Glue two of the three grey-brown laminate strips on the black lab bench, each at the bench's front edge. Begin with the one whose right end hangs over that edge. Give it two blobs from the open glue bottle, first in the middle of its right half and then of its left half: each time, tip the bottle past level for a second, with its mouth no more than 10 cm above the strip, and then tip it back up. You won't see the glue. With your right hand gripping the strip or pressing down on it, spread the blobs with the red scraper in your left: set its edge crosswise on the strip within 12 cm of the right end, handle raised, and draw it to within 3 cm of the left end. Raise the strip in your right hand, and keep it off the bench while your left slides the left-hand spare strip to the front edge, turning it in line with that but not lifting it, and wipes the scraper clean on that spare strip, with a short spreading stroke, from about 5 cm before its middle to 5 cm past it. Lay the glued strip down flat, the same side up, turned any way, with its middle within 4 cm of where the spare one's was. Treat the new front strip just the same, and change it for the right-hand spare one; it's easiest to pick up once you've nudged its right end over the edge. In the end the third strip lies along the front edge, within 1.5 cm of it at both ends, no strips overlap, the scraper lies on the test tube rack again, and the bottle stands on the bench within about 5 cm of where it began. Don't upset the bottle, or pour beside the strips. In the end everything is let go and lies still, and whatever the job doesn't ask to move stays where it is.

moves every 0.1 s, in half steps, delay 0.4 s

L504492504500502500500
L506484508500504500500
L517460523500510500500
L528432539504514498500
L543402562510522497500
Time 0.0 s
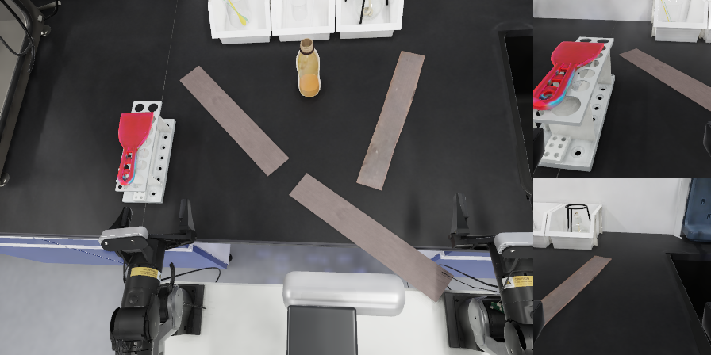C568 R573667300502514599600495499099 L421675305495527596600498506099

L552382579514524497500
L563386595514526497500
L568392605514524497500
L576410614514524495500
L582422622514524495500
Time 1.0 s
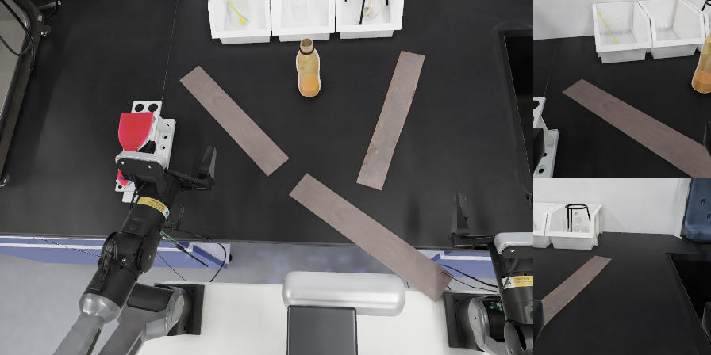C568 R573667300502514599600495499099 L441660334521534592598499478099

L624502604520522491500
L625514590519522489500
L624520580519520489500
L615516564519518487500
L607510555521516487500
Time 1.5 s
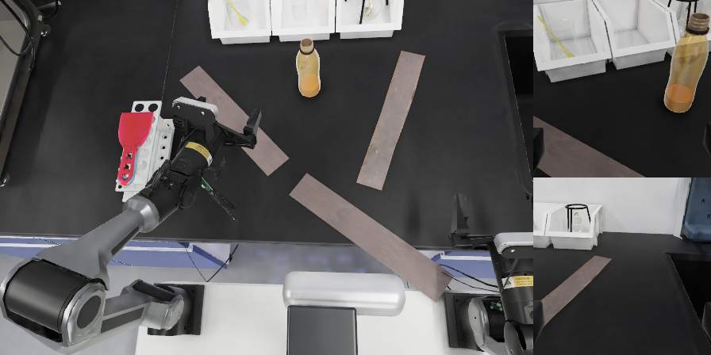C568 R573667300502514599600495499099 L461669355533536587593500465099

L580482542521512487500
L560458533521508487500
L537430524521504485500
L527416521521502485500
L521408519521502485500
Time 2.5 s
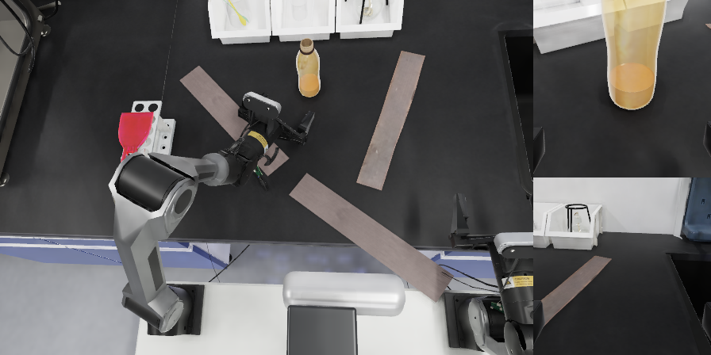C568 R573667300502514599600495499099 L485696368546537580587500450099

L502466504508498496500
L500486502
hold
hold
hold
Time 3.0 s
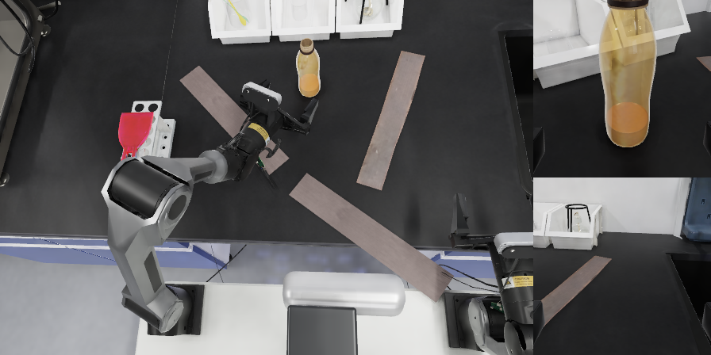C568 R573667300502514599600495499099 L488685370549527583586500450099

hold
hold
hold
L506504508
L511508515
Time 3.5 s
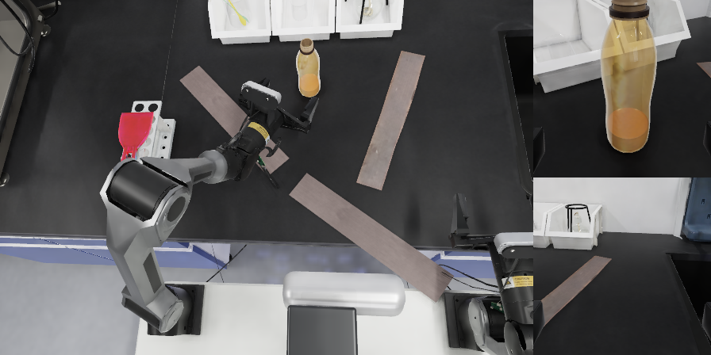C568 R573667300502514599600495499099 L488684370548527583587499450099

L524518535
L533534548
L537538554494500502491
L535534554494500502491
L531526550496500502489
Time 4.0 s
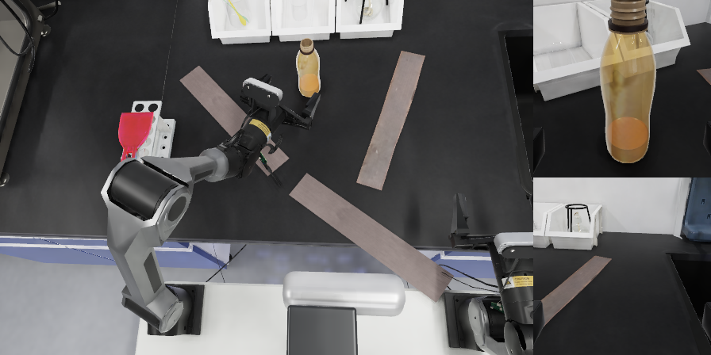C568 R573667300502514599600495499099 L490683373548524584587500450099

L529520549496500502493
L522514537
L515512525
L507510512
L502508504
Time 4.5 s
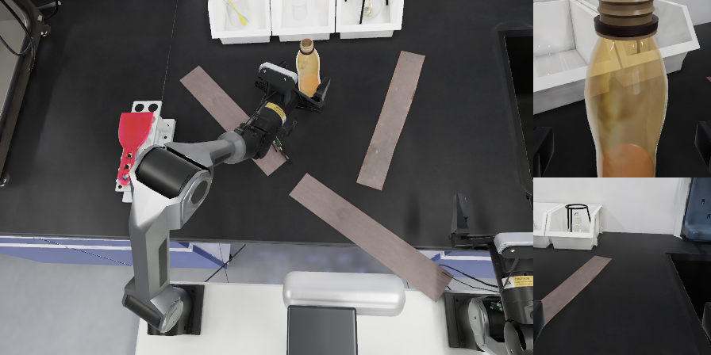C568 R573667300502514599600495499099 L497687384548525584587499450086

L500506500498500500460
L500504500498500500460
L500502500498500500460
L500502500498500500460
L500502500500500500460
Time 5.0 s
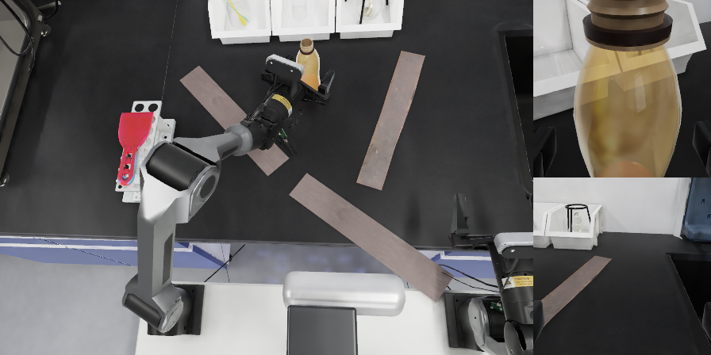C568 R573667300502514599600495499099 L499689388548526584587499450069

L500502500500500500460
L500492500
L500486498
L507468490500504502490
L515452481500506502490
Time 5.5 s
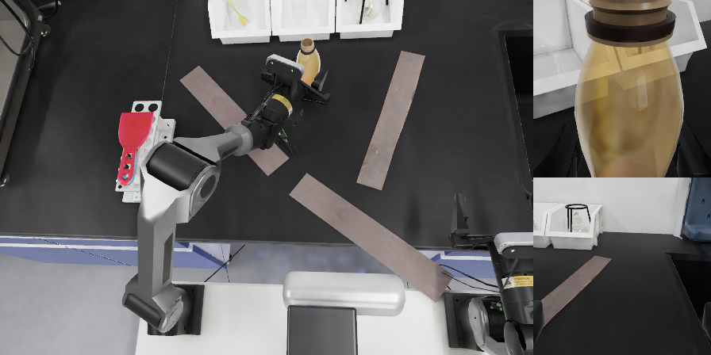C568 R573667300502514599600495499099 L499689388548526584587499450050

L540446456502514504490
L562444431504522504490
L585460401506530508490
L598476383507534510490
L597486371507536512490
L593488367509538512490
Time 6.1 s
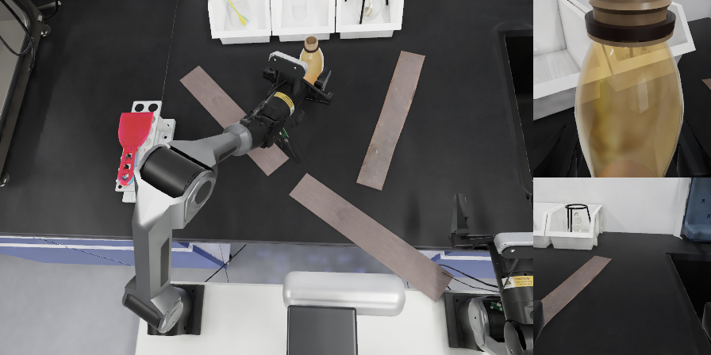C568 R573667300502514599600495499099 L504684383552529581584500446050

L583488362509538512490
L577488358509538512490
L567490354511540509490
L560492353511540509490
L552494347511540509490
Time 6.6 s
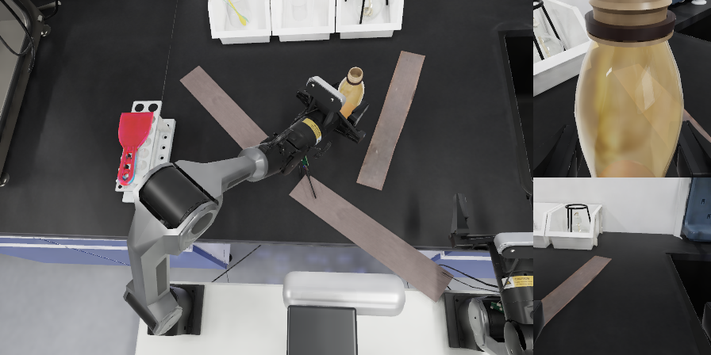C568 R573667300502514599600495499099 L522682360566532568570506429050

L546494345510540507490
L536496344510542507490
L528498342510542507490
L518498353510538505490
L513498365510536505490
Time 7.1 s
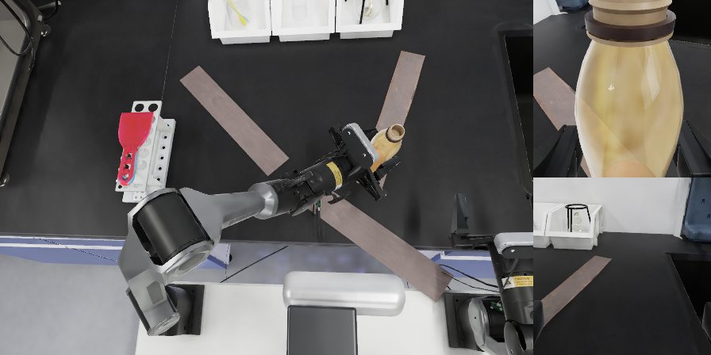C568 R573667300502514599600495499099 L536682326581537546544515411050

L507500404508526504490
L503500434506518502490
L498502466504510500490
L497504484
L500502494
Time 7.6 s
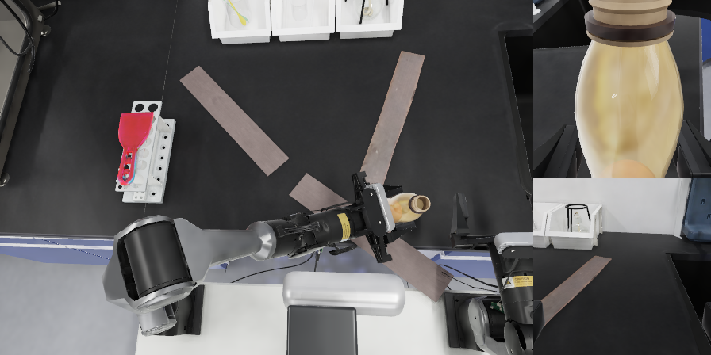C568 R573667300502514599600495499099 L540682299588539527520522404050

hold
hold
hold
hold
hold
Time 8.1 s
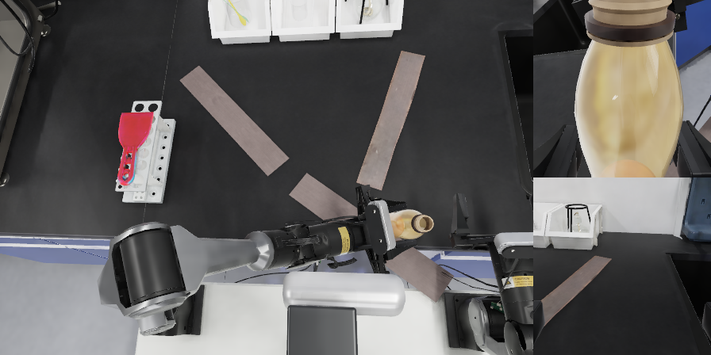C568 R573667300502514599600495499099 L540682293589540523515523404050

L500504500
L500504500
hold
L498504500
L500504500
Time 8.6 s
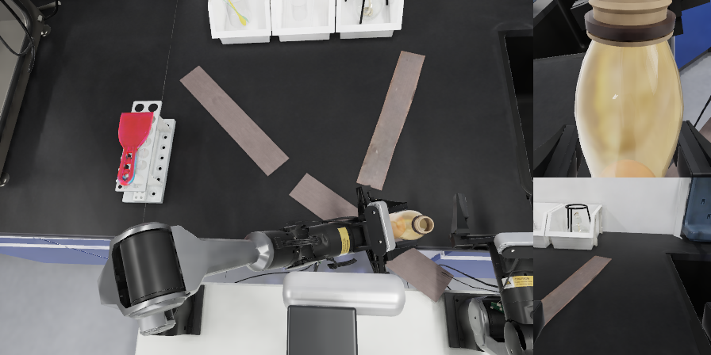C568 R573667300502514599600495499099 L540681293589538523514524404050

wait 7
L500500506506502502490
L501502510512502503490
L499506520531508510490
L500508530545512516490
L500510538561516521490
L498516544569518526490
L494522540574522530490
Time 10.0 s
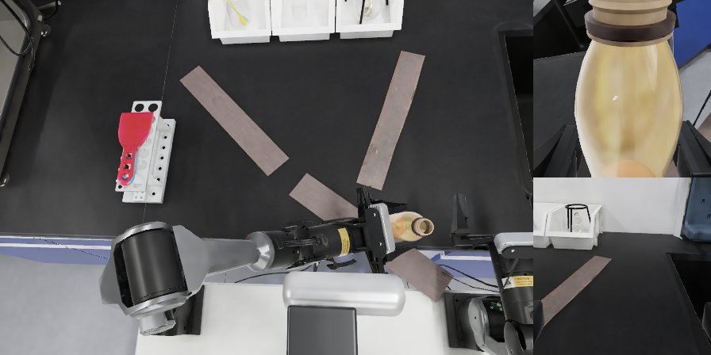C568 R573667300502514599600495499099 L540682293589539523512528405050

L492526538574522532490
L494524536574524532490
L498522536574524532490
L504514534574526530490
L510508534573526526490
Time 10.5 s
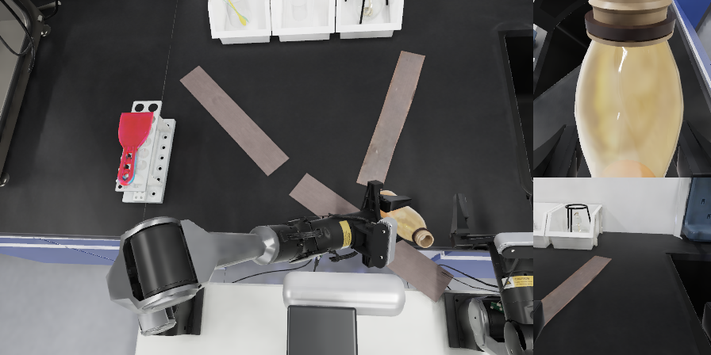C568 R573667300502514599600495499099 L540686298587542526487571430050

L517502527573526524490
L521498523573528522490
L523494515567526519490
L524492509561526515490
L520490507544518508490
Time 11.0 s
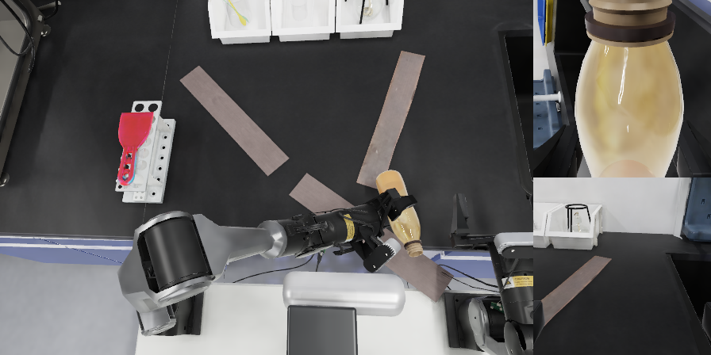C568 R573667300502514599600495499099 L541690302584545530461589476050

L516490503530512504490
L510488501514506501490
L506486504
L502486504
L502488504
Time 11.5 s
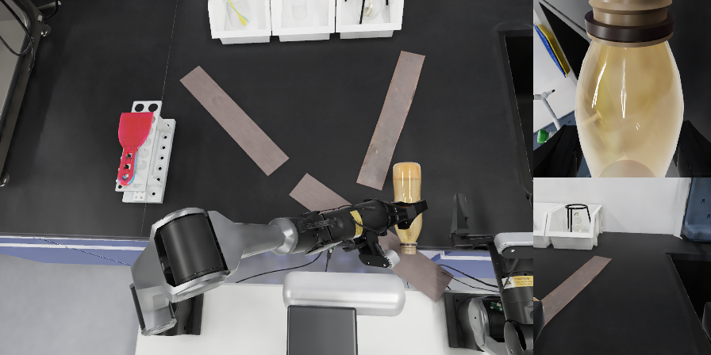C568 R573667300502514599600495499099 L545691304585542531450583525050

L502490504
L500490504
L500490504
L500492502
L500492502
L500494502
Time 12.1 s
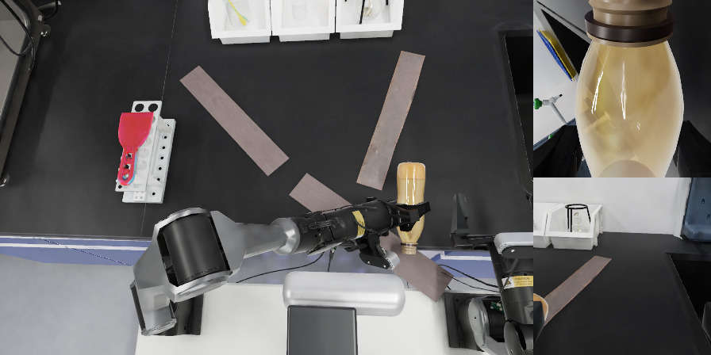C568 R573667300502514599600495499099 L546691304585542531450582528050

L500494502
hold
hold
hold
hold
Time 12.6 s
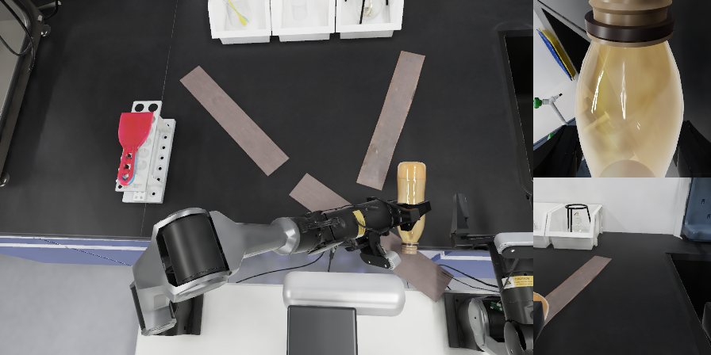C568 R573667300502514599600495499099 L546690304585542531450582527050

hold
L496500500494496498490
L494500502488492497490
L484500503470484492490
L476502505451476487490
L468506500433470483490
L466510498423466482490
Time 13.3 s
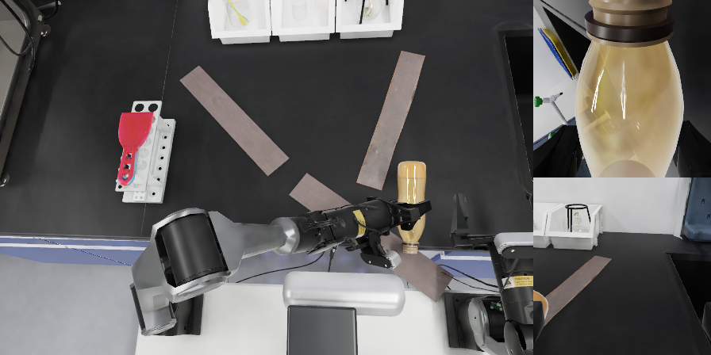C568 R573667300502514599600495499099 L546690304586541531451583525050

L467508490419466478490
L471504483419466476490
L481498479418468472490
L489492477418468470490
L494488470418470470490
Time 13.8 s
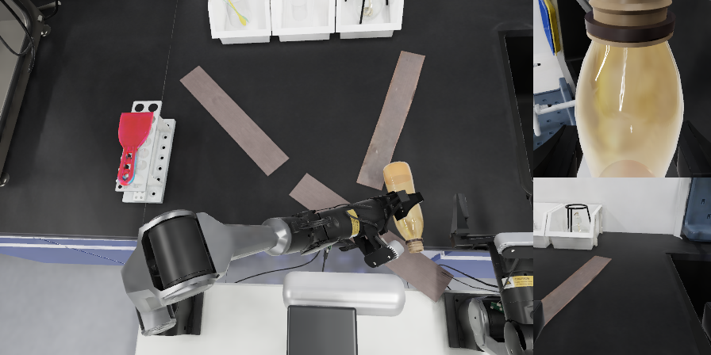C568 R573667300502514599600495499099 L542688304584543531462590477050

L498484468418472468490
L498486464418474468490
L496488462420476470490
L475494485437478475490
L456498510451478479490
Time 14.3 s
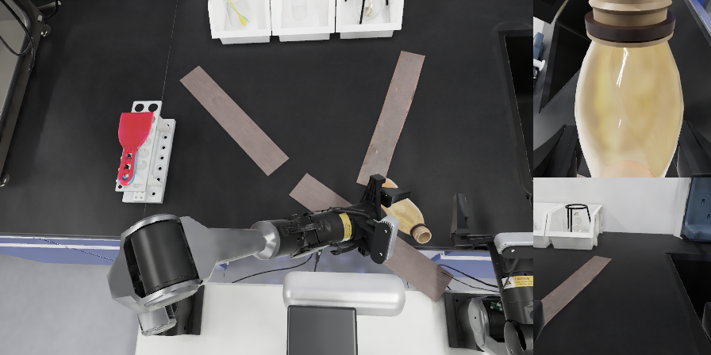C568 R573667300502514599600495499099 L540684301586542529490569428050

L424504548473474485490
L400508581487470491490
L379512594500470496490
L371512595504470498490
L378516580516476507490
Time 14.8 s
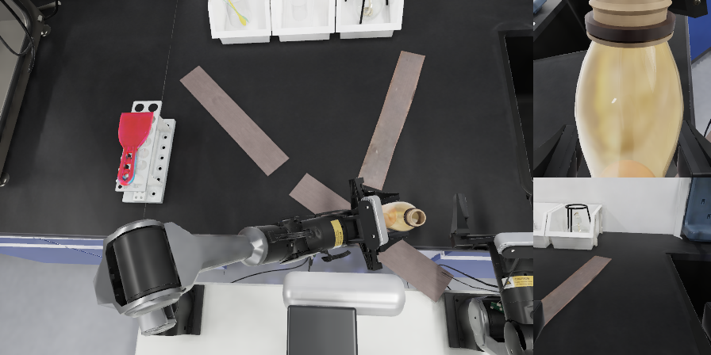C568 R573667300502514599600495499099 L534681300588538529520526406050

L390518572525482515490
L415526558544494532490
L436532547554504545490
L454540536563514559490
L460544530563518565490
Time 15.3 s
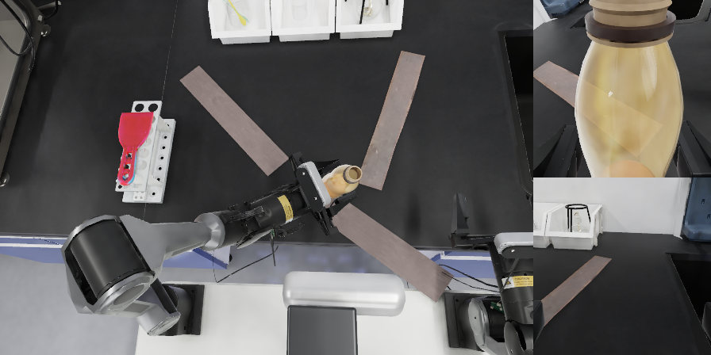C568 R573667300502514599600495499099 L509680319580535549541529413050

L467550528564522569490
L471558526560522571490
L481556523560524571490
L489548527560526569490
L501538526561530565490
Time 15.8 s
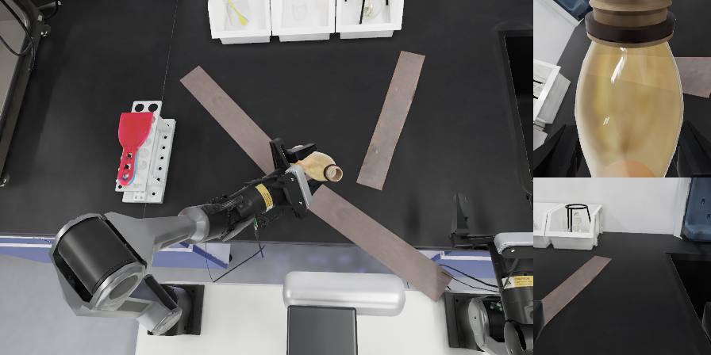C568 R573667300502514599600495499099 L500682327573537558515574434050

L509532524563532563490
L515532517557530557490
L519530513553530551490
L516528509538522538490
L514526503528516529490
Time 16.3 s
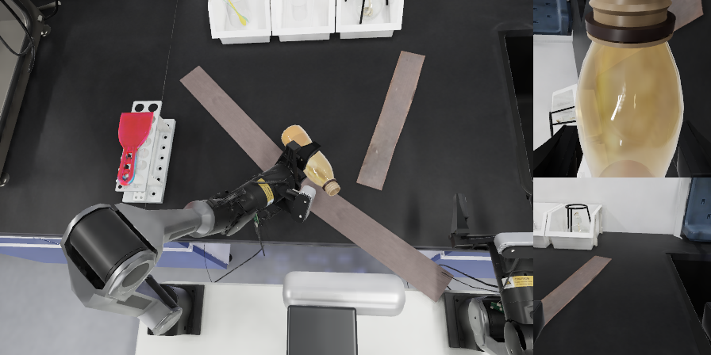C568 R573667300502514599600495499099 L500686331569540561468592475050

L508524500513508515490
L504522500505504510490
L502522500
L502522500
L500524498
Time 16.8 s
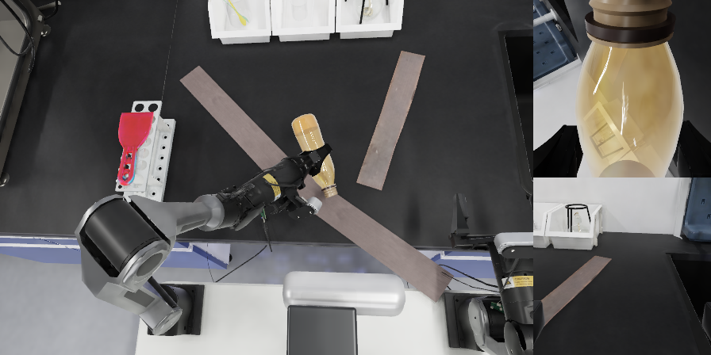C568 R573667300502514599600495499099 L502687333568540561445584506050

L500524498
L500520498
L500510498
L500504500
hold
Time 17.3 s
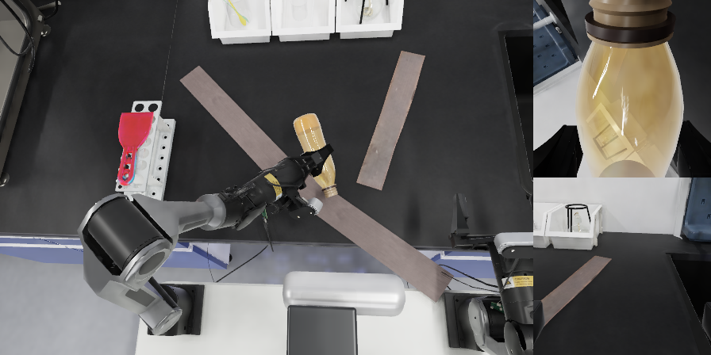C568 R573667300502514599600495499099 L502689333568541561444583507050

hold
L496500500496496494490
L492500498489494491490
L484498497475484479490
L474500493460476468490
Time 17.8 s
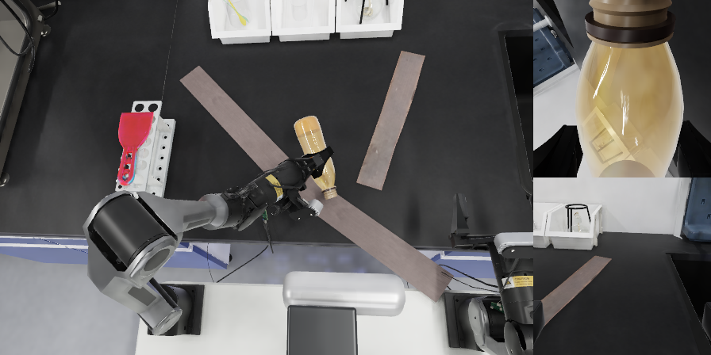C568 R573667300502514599600495499099 L503690333568542561443582507050

L471498487446470457490
L469496486437464449490
L475494479433464443490
L483494475433468443490
L495488472433470439490
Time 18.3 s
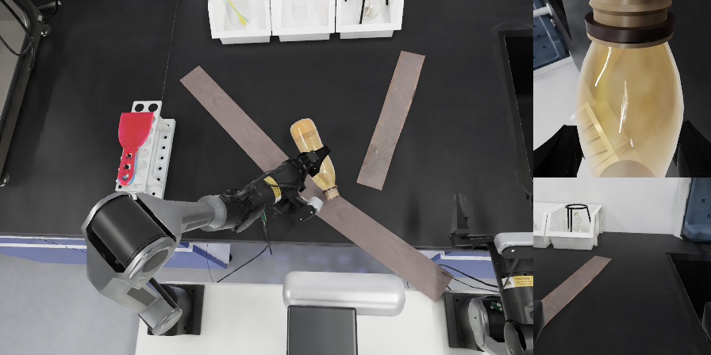C568 R573667300502514599600495499099 L501690332567542561454588490050

L503482474433472437490
L513476479437474437490
L521470485439476437490
L527462517449476443490
L531456548457474446490
